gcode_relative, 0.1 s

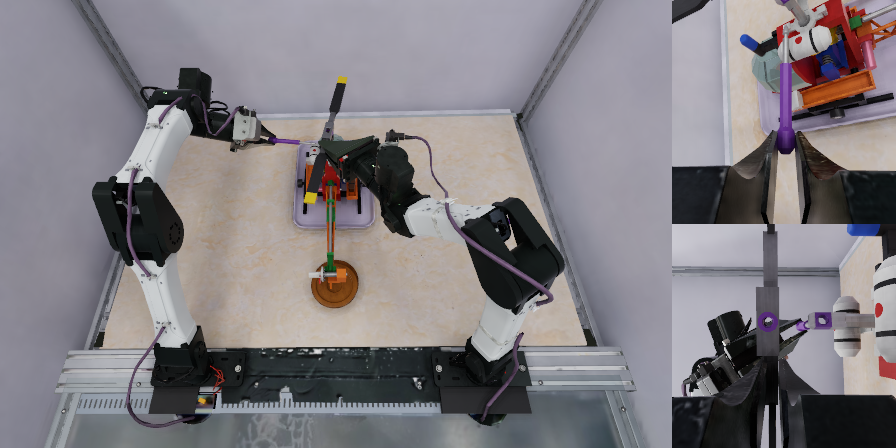R 433 20 240, 82 57 0, 0 0 -100, 10. L 479 154 211, 14 -89 -43, -85 11 -51, 14. Camera -114 -18 855, 49 2 -87, 0 -100 -2

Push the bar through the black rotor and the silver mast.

T1 G91 G1 X0.0 Y0.0 Z0.0 A0.0 B0.0 C0.0 S0.0
T2 G91 G1 X0.2 Y0.0 Z-0.3 A0.0 B0.0 C0.0 S0.0
